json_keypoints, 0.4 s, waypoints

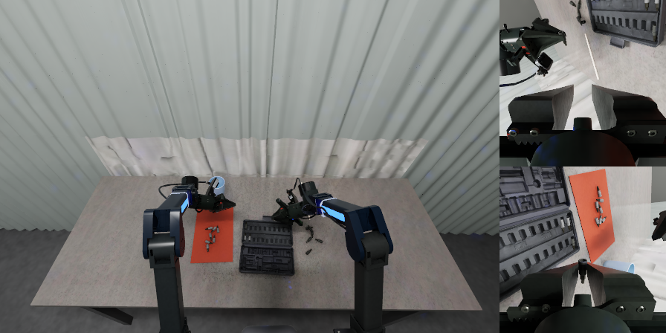R 424 -52 162, 13 74 -66, 24 62 74, 11. L 455 121 213, 15 -88 -46, 30 48 -82, 22. Camera -56 67 1016, 67 -2 -74, -3 -100 0
{"right": {"points": [408.1, -140.8, 240.9, 420.5, -61.8, 150.0, 427.9, -42.5, 173.2]}, "left": {"points": [437.4, 225.7, 267.5, 461.7, 130.6, 195.3, 449.0, 110.4, 229.9]}}

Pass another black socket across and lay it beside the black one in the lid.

{"right": {"points": [431.9, -103.4, 238.7, 454.8, -4.9, 173.3, 449.1, 5.2, 189.5]}, "left": {"points": [446.5, 143.8, 257.2, 473.6, 50.0, 184.3, 461.0, 29.2, 218.4]}}
